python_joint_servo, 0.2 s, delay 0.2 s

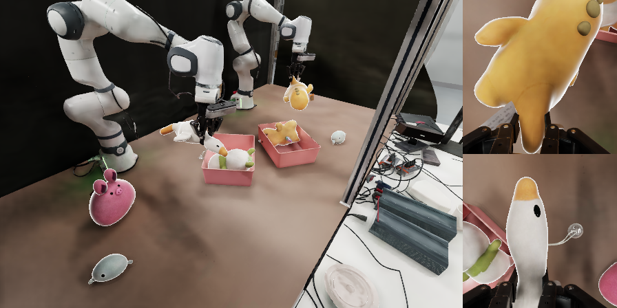R joints -8 -1 30 -119 -5 113 30, 488 -345 278, -5 -11 -99, -12 -99 12, 31. L joints -1 -30 3 -146 -2 116 27, 384 532 294, 0 -7 -100, -40 -92 6, 33. Camera 1042 -820 724, -54 61 -58, 75 66 0
right.servo_j([-0.133, -0.021, 0.519, -2.071, -0.095, 1.969, 0.530])
right.gripper.move(0.031)
left.servo_j([-0.020, -0.521, 0.054, -2.541, -0.039, 2.021, 0.464])
left.gripper.move(0.033)

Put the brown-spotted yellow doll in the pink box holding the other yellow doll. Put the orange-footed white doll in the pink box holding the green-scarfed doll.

right.servo_j([-0.087, -0.047, 0.578, -2.098, -0.179, 2.016, 0.867])
right.gripper.move(0.000)
left.servo_j([-0.037, -0.446, -0.020, -2.408, -0.128, 1.948, 0.220])
left.gripper.move(0.000)
